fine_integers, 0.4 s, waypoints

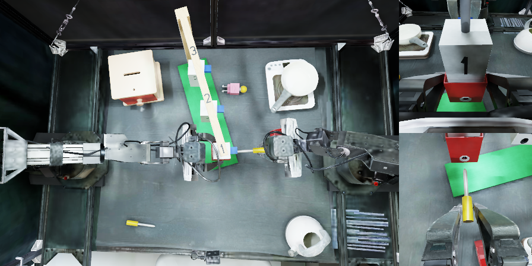R 35 -140 154, -4 70 -71, 100 5 0, 14. L 28 -18 162, 3 -89 -45, -100 -4 0, 49. Camera 3 2 851, 11 5 -99, 1 -100 -5
3471,-13987,15408,-17155,-18001,-7006,1438,2845,-1822,16195,15777,-15186,9741,4901

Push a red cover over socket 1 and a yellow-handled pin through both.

3392,-14292,14540,-17278,-18172,-6714,0,2848,-1784,15907,15674,-15174,9801,3758
